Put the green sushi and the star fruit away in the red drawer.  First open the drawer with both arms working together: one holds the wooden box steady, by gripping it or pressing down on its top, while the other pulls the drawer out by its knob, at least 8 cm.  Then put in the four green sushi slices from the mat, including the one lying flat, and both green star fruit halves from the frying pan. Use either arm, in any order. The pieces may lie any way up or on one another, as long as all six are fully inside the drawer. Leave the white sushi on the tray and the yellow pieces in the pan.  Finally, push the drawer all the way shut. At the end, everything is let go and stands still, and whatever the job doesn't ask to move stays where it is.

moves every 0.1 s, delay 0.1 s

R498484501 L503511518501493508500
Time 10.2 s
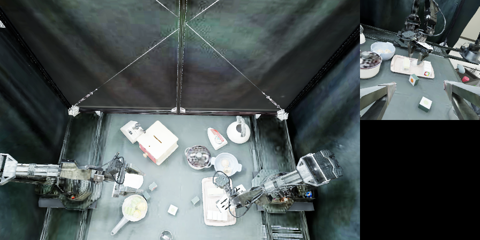C564 R559805292483598515418495443067 L471756301597523489504528596066

R497469501500501501500 L506523536502485516500
R486456512498502503500 L508526553504478520495
R478452522497503504500 L509523561504474521495
R465462541496503503488 L501527557501475525493
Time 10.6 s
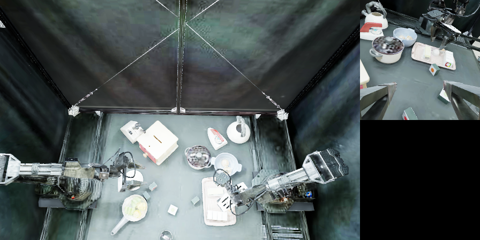C564 R558797294485598514419496441067 L471765313591541507481525595063

R455472551495502503488 L495531552499476528495
R449477556494500503484 L487532546496477530493
R449477555493499503490 L481530544495476531495
R448476552493498504486 L478526537493478530494
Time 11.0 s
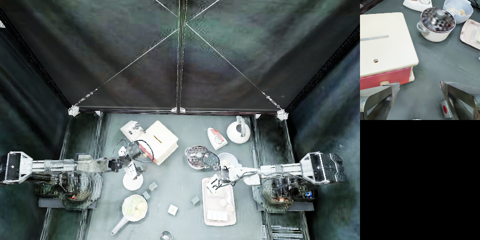C564 R545788310484598508420492440049 L467778331565571529448513584055

R447476552493497505491 L476522531493480528500
R445479553493497505486 L488518522494486519500
R445481554493497505491 L500515517496491511500
R445483554493497505486 L505514510498497504500
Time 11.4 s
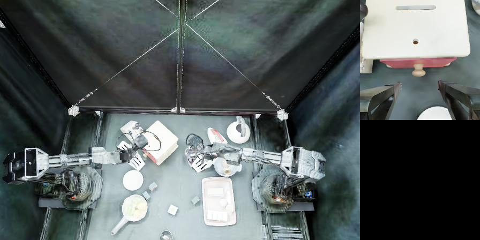C564 R528783327483598498424485436032 L459788340532589533429500570051

R446484554493497505491 L504513506499500501500
R446486554493497505486 L505503504
R446486555493496506490 L504495503501500498500
R446487554494496507490 L503493503
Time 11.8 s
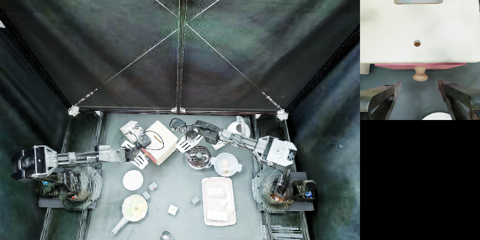C564 R510782345482597487429478434015 L460792342529590532428499569051

R446485554496497508495 L503493503
R452488547498498509491 L503493503
R500500500500500500495 L500500500500500500500
R500500500500500500500
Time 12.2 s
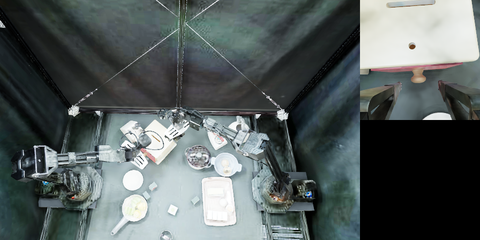C564 R499786356482596480431473433000 L460792342529590532428499569051

R504496498
R495486502501500503500
R494484503501500504500
R494484503502500504500
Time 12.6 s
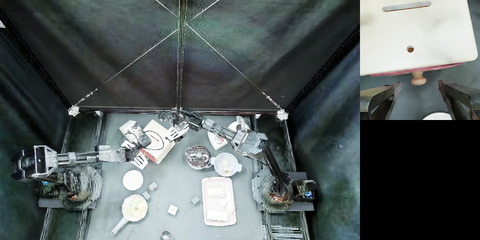C564 R501789356486597478430475433000 L460792342529590532428499569051

R494485503502501504500
R494484503502501504500
R495485502502501504500
R497487501501500503500
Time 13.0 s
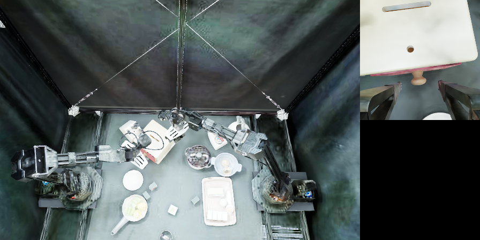C564 R500789356485597479431474433000 L460792342529590532428499569051

R497489501
R499492501
R500495501
R501498500
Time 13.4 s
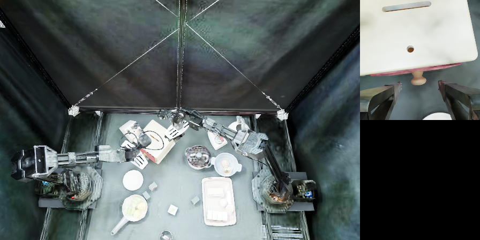C564 R499786356483596480431473433000 L460792342529590532428499569051

hold
hold
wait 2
R501483499500500501500 L497498498500495499500
R502465499501500502500 L493496497501490499500
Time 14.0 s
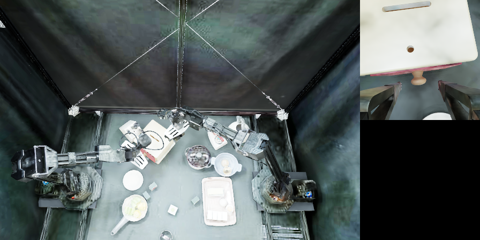C564 R499785356482596480431473433000 L460792342529590532427499568051

R501455500 L494494497501490499500
R501455501 L497494497502494499500
R489479510501501504500 L499498498501497499500
R477499519502501506500 L500500499
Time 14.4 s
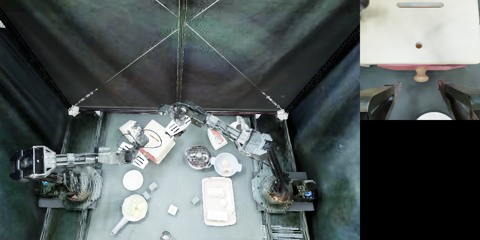C564 R499771356480596481432472432000 L458791341526590536419500559051

R468510526503501509500
R465515530503501510500
R468519526503501510500
R474527523503501508500
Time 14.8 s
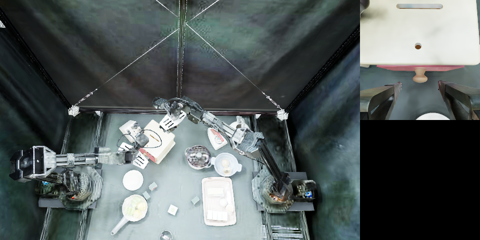C564 R488770363468594485435467431000 L459791341527589536419500559051

R486525513502500505500
R496519505
R501522501
R502522501499500498500
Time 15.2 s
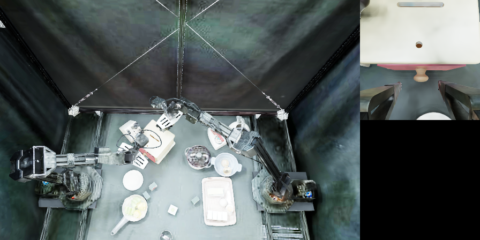C564 R483776366462592487437464431000 L458791341527589536419500559051

R502519501
R502518500
R502515500
R502510500
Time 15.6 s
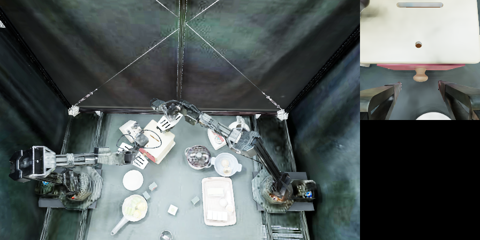C564 R484780367463592487437465431000 L458791341527589536419500559051

R502506500
R502506500
R501505500
R501504500
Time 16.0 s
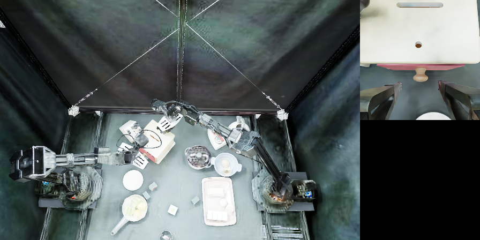C564 R484782366463592486437465431000 L458791341527589536419500559051

R501503501
R501503501
R501502501
R501502501
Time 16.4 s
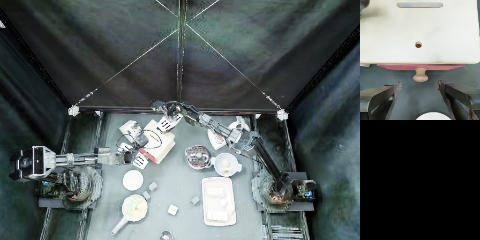C564 R484782366463592486437465431000 L458791341527589536419500559051

R501502501
R501503501
R501503500
R500502500
R500502500
R500502500
R500502500
R500502500
R500509500499499499500
R501516500
R500516500
R501517500
R501515499
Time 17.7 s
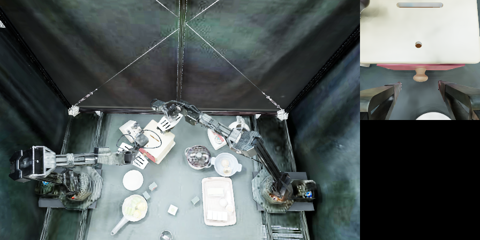C564 R483782367462591486438464430000 L458791341527589536419500559051

R502516499
R502516499
R502516499
R502516499
R502516499
R502516499
R502516499
R503516499
R502516499
R502515499
R503516499
R503517499499500497500
R502516499
R502516499 L507507504
R503516499499500497500 L514513509500501499500
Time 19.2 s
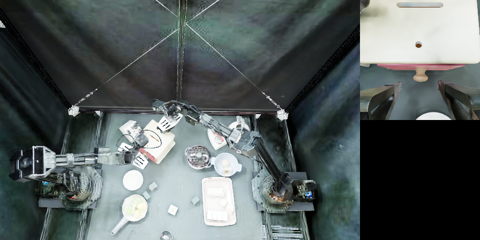C564 R483782367461591486438463430000 L458791341527589536420500559051

R503516499499500497500 L511519509
R502516499499500497500 L504520509500500501500
R502516499499500497500 L500516507
R502516499499500497500 L499512505
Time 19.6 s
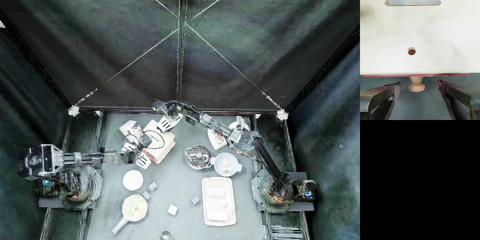C564 R483782367461591487438463430000 L462797343528589536421500561051

R503516498499500497500 L499505504
R503516498499500497500 L499501504
R503516499499500497500 L498500503500499500460
R502515499499500497500 L499500502500499500460
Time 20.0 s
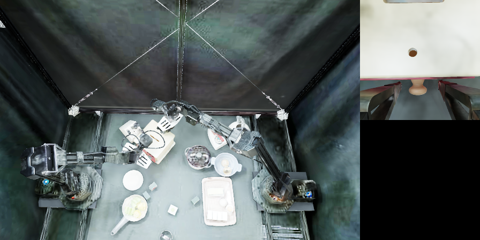C564 R483782367461591487438463430000 L461798344527590535421500561044

R503516499499500497500 L500500502500499500463
R503516499499500497500 L500500502500499500479
R503516499499500497500 L500500502500499500479
R503516499499499497500 L500500502500499500479
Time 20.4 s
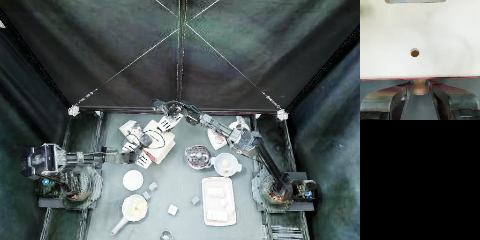C564 R483782367461591487438463431000 L461798344527590536420499561022

R503516499499499497500 L491500489500500500490
R503516499499500497500 L482499477501501501490
R503516499498500496500 L473499467
R503516499498500496500 L470500464
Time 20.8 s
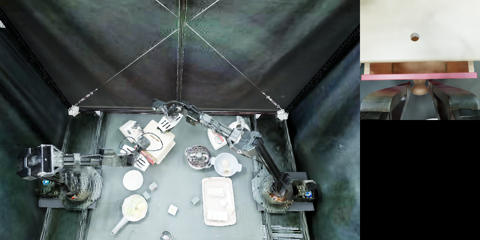C564 R483782367461591487439463430000 L458798340526590536420499560022

R503516499498500496500 L472500468
R503517499498500497500 L475500473501501500490
R503516499499500497500 L483500482500500500490
R503516499499500496500 L490501490
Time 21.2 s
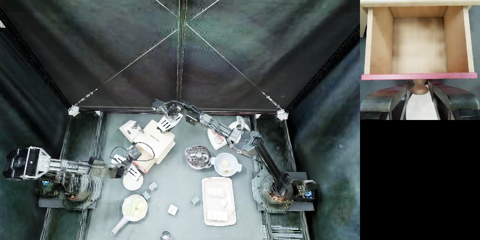C564 R483782367461591487439463430000 L450798329527589536420500560022

R503515499499500497500 L496501496
R503516498498500497500 L498501498
R503517499499500496500 L497501499
R503516499499500497500 L497501499
R503516498498500496500 L498501499
R503516499499500497500 L498501499
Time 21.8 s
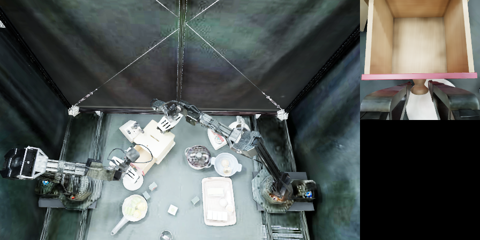C564 R483782367461591487439463430000 L448798327527589536420500560022

R503516499499500496500 L498501500
R503516499499500497500
R503516498499500496500
R503517499499500496500
R503516498498500497500
R503516498498500497500
R503516499499500497500
R503515499499500497500 L500500500500500500521
R503515499499500497500 L500500500500500500521
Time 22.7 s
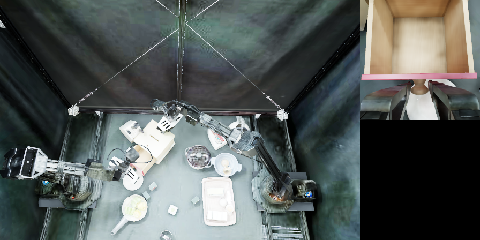C564 R483782367461591487439463430000 L448798327527590536420500560023

R503496499 L498486494499500501518
R503477499500500498500 L496471488
R511460500500500499514 L499471472491506512500
R516448500501501500507 L504478458483512522500
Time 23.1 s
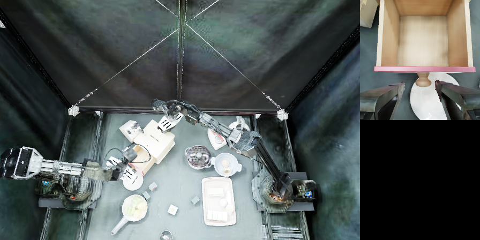C564 R485780366465592486438465430001 L445793324523591534420498560042

R534445501501501500509 L513488454478515523500
R549447502502502500500 L522492455476515519500
R561454500501501499515 L524495467482511510500
R566459499501501498511 L521496479488506504500
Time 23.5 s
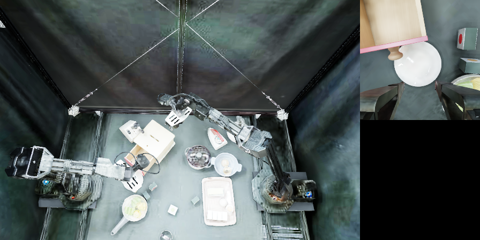C564 R498766367467593486436467430014 L448790310501600509434493575042

R565461495501500498516 L514496489494502500500
R562462493501500498511 L509496496497501498500
R550468493501500498512 L507496499499501497500
R539474494501500499506 L506496500
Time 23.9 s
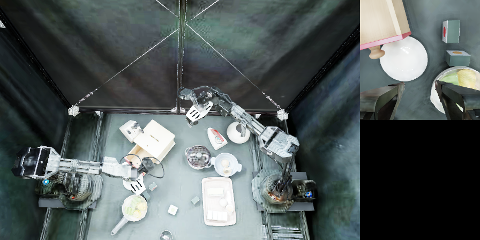C564 R520754366470595487435470430033 L450790306498600502436497577042

R522484497501499500505 L507496500
R512491499 L506496500
R504496500 L506497500
R501497499 L504498500
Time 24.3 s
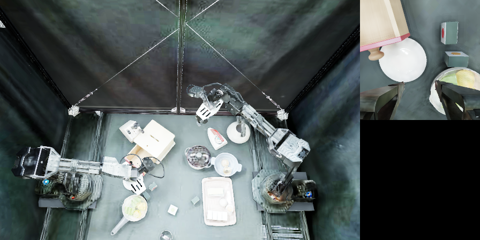C564 R528749366471595488435472430039 L451789306499600502437498577042

R500498499 L502498500
R500498499
R500498499
R500498499
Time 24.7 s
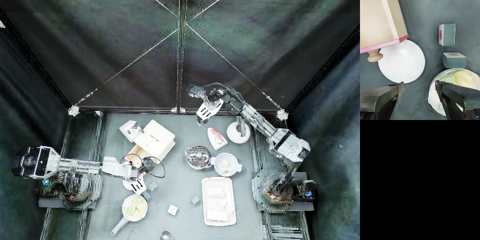C564 R528749366471595488435472430039 L452789306500600502437499577042

hold
hold
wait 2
L514503501
L527506501
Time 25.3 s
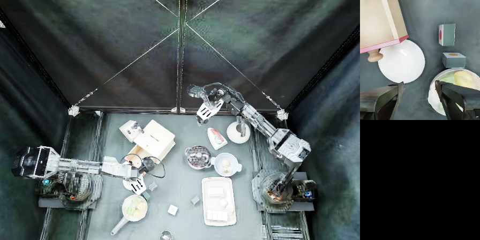C564 R528748366471595488435471430039 L453789306500600502437499577042

L544512501500500499500
L554517501
L546528500500500498500
L534537500
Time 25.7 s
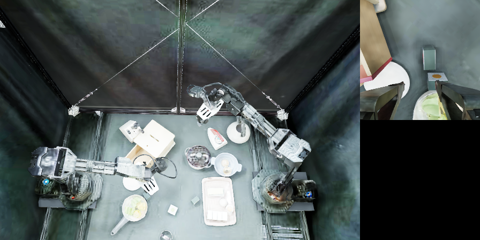C564 R528748366471595488435471430039 L467792306502600502437500578042

L514536500500500501500
L500533500500499503500
L493523501500499503500
L490518501500500504500
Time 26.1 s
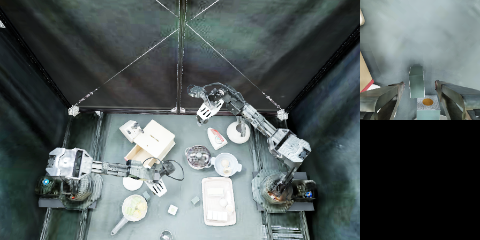C564 R528748366471595488435471429039 L474803306502600502437500578042

L492508501500500503500
L496500500500500501500
L496498500500500500460
L497499500500500500460
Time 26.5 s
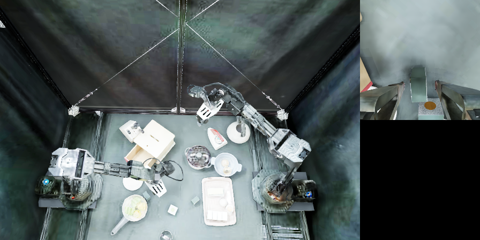C564 R528748366471595488435471429039 L473805306500600501437499577035

L497499500500500500472
L497499500500500500481
L497499500500500500481
L497499500500500500481
L498499500
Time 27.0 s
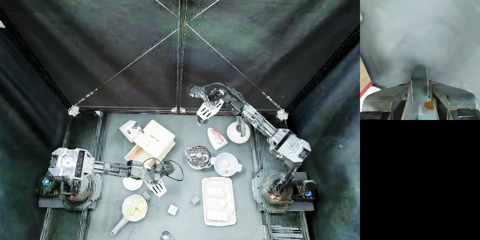C564 R528748366471595488435471429039 L473805306500600501437499577020

L498500500
L498500500
hold
hold
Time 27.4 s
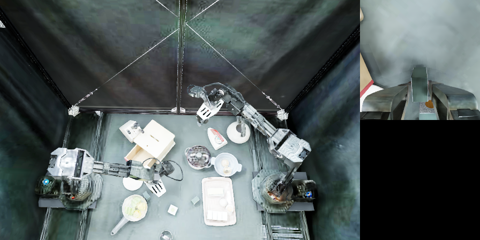C564 R528748366471595488435471429039 L472805306500600501437499577020

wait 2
L500484500
L502468500
L494451507504498501490
L487441514509496503490
L481437527516494501490
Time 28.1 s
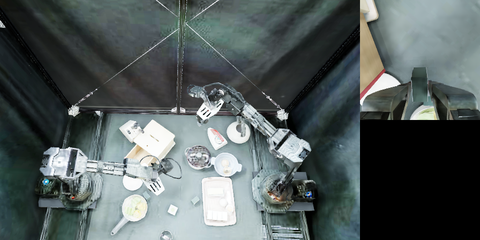C564 R528748366471595488435471429039 L469794308498600504436496577020

L480439536522492500490
L479456543524492497490
L479472547525493496490
L479496551523494495490
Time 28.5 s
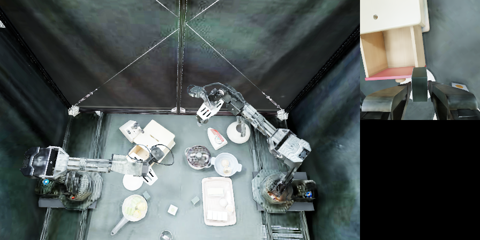C564 R528748366471595488435471429039 L461775321497596528428479566020

L478514554521495495490
L487533548515497498490
L495545540510498501490
L501550531505499503490
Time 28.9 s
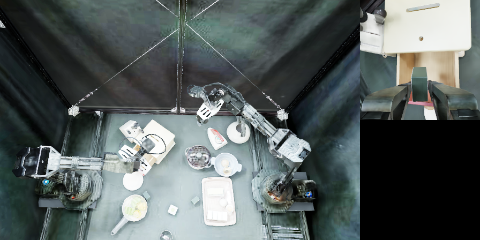C564 R528748366471595488435471429039 L455780338500588548423470556020

L503549526502500504490
L503539520501500504490
L501531515501499504490
L501521510501499503490
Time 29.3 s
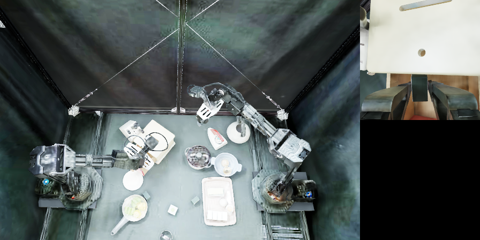C564 R528748366471595488435471429039 L456794347497586550423466554020

L502515507
L501507504501499501514
L501501503501499500508
L501500502501499500506
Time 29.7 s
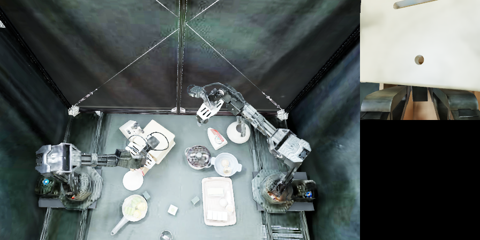C564 R528748366471595488435471429039 L456797349496586551424465554025

L502500501
L502500501
L502500501
L502500502
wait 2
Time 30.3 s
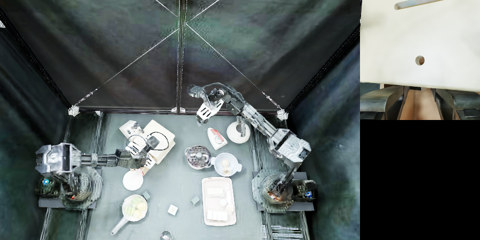C564 R528748366471595488435471429039 L456797349496586551423465554028

hold
hold
hold
hold
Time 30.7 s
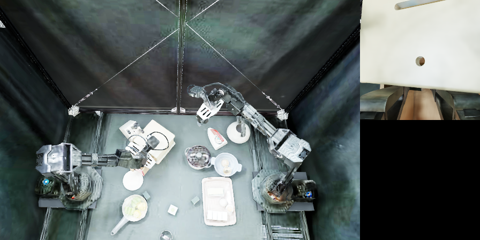C564 R528748366471595488435471429039 L456797349496586551423464553028

hold
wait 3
L498486494
L496473488
L493457478
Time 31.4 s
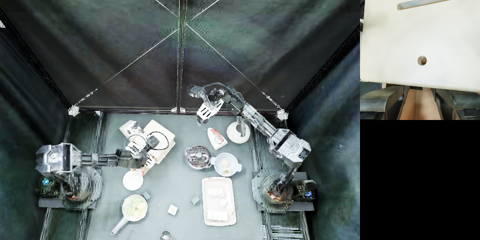C564 R528748366471595488435471429039 L455795349495586551423464552028

L490450470500501501500
L502464465496503502500
L515480464492504503500
L536495462486506502506
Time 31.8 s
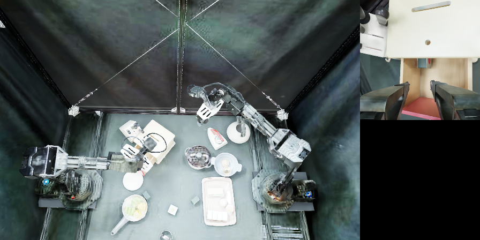C564 R528748366471595488435471429039 L455782339494587550423464553028

L550504460482507501506
L557508457480507501508
L559509455479507501505
L559509454479508500507
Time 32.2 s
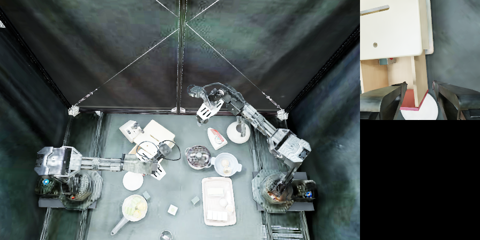C564 R528748366471595488435471429039 L472782327496595531428475565036

L559509453479508500505
L551507460482507499506
L543505465485506498500
L530500475490504497500
